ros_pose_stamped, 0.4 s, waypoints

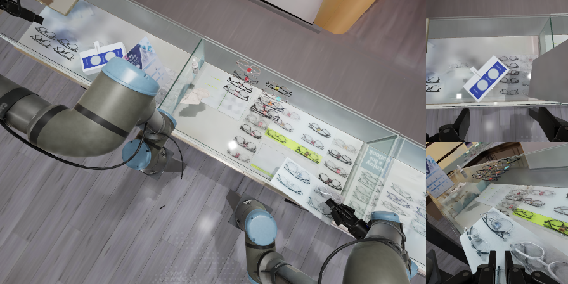R 229 -539 286, 35 81 -47, 65 -57 -50, 14. L 232 710 656, 34 0 -94, 0 -100 0, 88. Camera 82 -25 1207, 14 8 -99, 49 -87 0
right_pose: {position: {x: 0.2292, y: -0.5394, z: 0.2855}, orientation: {x: -0.822, y: -0.239, z: -0.330, w: 0.398}}
right_gripper: {position: 0.0143}
left_pose: {position: {x: 0.2323, y: 0.7103, z: 0.6556}, orientation: {x: 0.985, y: 0.002, z: 0.172, w: 0.000}}
left_gripper: {position: 0.0876}

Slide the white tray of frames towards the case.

right_pose: {position: {x: 0.1896, y: -0.5697, z: 0.2840}, orientation: {x: -0.798, y: -0.001, z: -0.360, w: 0.484}}
right_gripper: {position: 0.0070}
left_pose: {position: {x: 0.2323, y: 0.7103, z: 0.6556}, orientation: {x: 0.985, y: 0.002, z: 0.172, w: 0.001}}
